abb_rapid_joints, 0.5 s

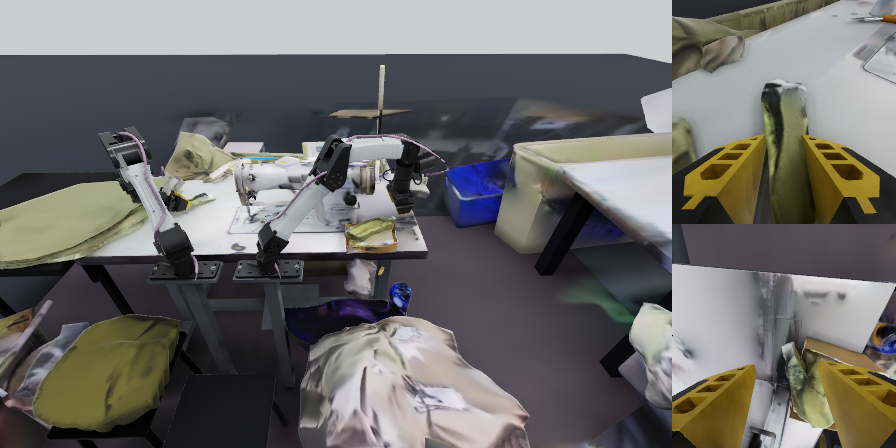R joints -66 136 130 -78 -8 14, 214 -563 104, 17 -3 -98, -97 -18 -16, 62. L joints 39 121 67 -27 57 79, 376 261 26, 60 -59 -55, -70 -71 -1, 35. Camera -680 -323 712, 79 -2 -61, -2 -100 0
T_ROB_R: MoveAbsJ [-66.5,136.4,130.0,-78.0,-8.2,13.5], vmax, fine, tool0;
T_ROB_R: g_MoveTo 61.7;
T_ROB_L: MoveAbsJ [39.4,120.5,66.7,-26.6,56.5,79.2], vmax, fine, tool0;
T_ROB_L: g_MoveTo 34.6;

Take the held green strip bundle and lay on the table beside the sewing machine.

T_ROB_R: MoveAbsJ [-66.3,136.6,129.6,-78.8,-8.7,14.2], vmax, fine, tool0;
T_ROB_R: g_MoveTo 60.8;
T_ROB_L: MoveAbsJ [39.6,120.9,66.7,-26.4,54.8,78.3], vmax, fine, tool0;
T_ROB_L: g_MoveTo 23.9;
